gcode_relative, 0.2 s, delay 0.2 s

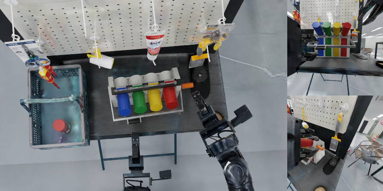R 580 -191 239, 85 27 -46, -33 -41 -85, 38. L 470 31 88, 100 0 -9, -9 -1 -100, 35. Camera 280 4 1603, 22 -1 -97, -4 -100 0

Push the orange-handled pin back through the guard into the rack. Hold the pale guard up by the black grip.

T1 G91 G1 X2.8 Y2.5 Z-8.1 A4.0 B0.9 C-1.6 S37.7
T2 G91 G1 X0.7 Y-0.2 Z1.7 A0.2 B-0.2 C-0.2 S35.8
